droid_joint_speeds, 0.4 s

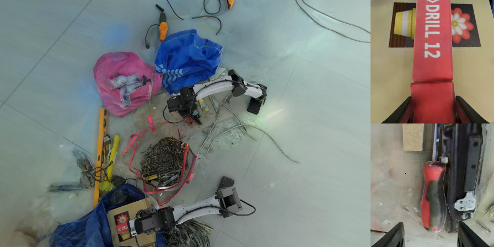R joints 39 135 129 -84 3 68, 358 -29 91, 3 -4 -100, -49 -87 2, 49. L joints 38 92 74 -38 0 -3, 324 570 153, 43 35 -83, 66 -75 3, 39. Camera 195 372 1281, 11 -27 -96, -92 -39 0

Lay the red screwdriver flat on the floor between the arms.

[0.00, -0.02, -0.03, 0.03, 0.01, -0.01, 0.51, 0.00, 0.00, 0.00, 0.00, 0.00, -0.01, 1.00]
